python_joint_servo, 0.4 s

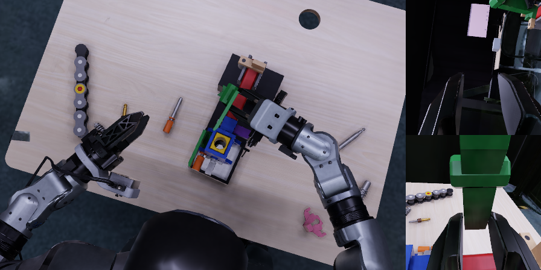R joints -54 -37 46 15 35 -10 37, 324 32 253, 27 94 -20, 95 -22 21, 20. L joints 29 54 12 -32 42 -21 20, 230 154 306, 84 -53 10, 6 -10 -99, 29. Camera 112 11 1082, 16 5 -99, 32 -95 0
right.servo_j([-0.943, -0.648, 0.810, 0.267, 0.606, -0.179, 0.650])
right.gripper.move(0.020)
left.servo_j([0.503, 0.948, 0.201, -0.559, 0.729, -0.367, 0.350])
left.gripper.move(0.029)

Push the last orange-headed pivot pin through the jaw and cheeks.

right.gripper.move(0.000)
left.servo_j([0.614, 0.973, 0.294, -0.436, 0.464, -0.428, 0.322])
left.gripper.move(0.030)
